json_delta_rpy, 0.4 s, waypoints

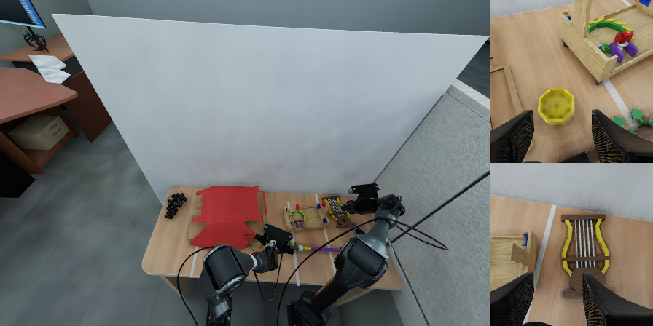R 383 -369 173, 51 12 -85, 21 -98 -1, 44. L 267 -58 57, 71 -26 -66, -33 -94 2, 53. Camera -120 79 924, 69 3 -72, 8 -100 3

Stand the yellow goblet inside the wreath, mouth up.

{"right": {"position": {"x": 0.7, "y": 0.5, "z": 0.0}, "rotation": {"roll": -0.6, "pitch": -0.3, "yaw": 0.0}, "grip": 0.46}, "left": {"position": {"x": 3.8, "y": 6.5, "z": -2.0}, "rotation": {"roll": 2.0, "pitch": -1.4, "yaw": 2.1}}}
